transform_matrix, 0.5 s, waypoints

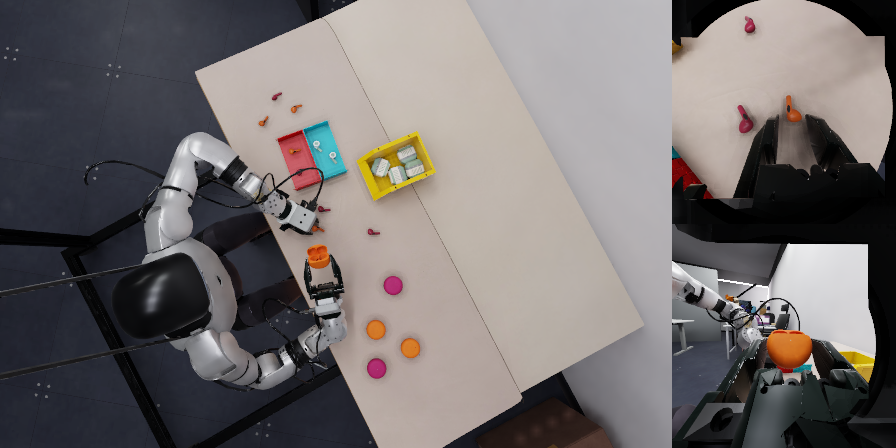R 254 -51 166, 19 95 26, 98 -21 4, 49. L 268 39 10, 44 -55 -71, -78 -63 0, 31. Camera 290 -60 1077, 3 8 -100, 92 -40 0
right matrix: -0.098 0.976 0.193 0.254 -0.248 -0.212 0.945 -0.051 0.964 0.044 0.263 0.166; gripper: 0.049
left matrix: 0.446 -0.779 0.441 0.268 -0.555 -0.627 -0.547 0.039 0.702 0.000 -0.712 0.010; gripper: 0.031

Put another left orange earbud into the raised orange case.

right matrix: -0.098 0.976 0.192 0.255 -0.248 -0.211 0.945 -0.051 0.964 0.045 0.263 0.166; gripper: 0.006
left matrix: 0.443 -0.781 0.441 0.268 -0.551 -0.625 -0.553 0.038 0.707 0.002 -0.707 0.009; gripper: 0.030
